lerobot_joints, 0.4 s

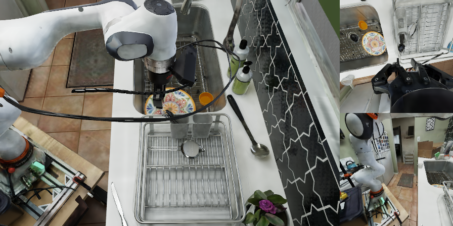R joints -88 11 43 -87 -11 94 -160, 469 377 237, 3 -8 -100, 43 -90 8, 46. Camera 752 -11 965, -27 43 -86, 84 54 0
{"j1.pos": -88.3, "j2.pos": 11.4, "j3.pos": 43.5, "j4.pos": -87.5, "j5.pos": -11.4, "j6.pos": 93.9, "j7.pos": -159.7, "grip.pos": 52}

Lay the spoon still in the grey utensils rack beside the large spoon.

{"j1.pos": -87.7, "j2.pos": 17.7, "j3.pos": 46.4, "j4.pos": -83.0, "j5.pos": -16.7, "j6.pos": 90.8, "j7.pos": -159.7, "grip.pos": 56}
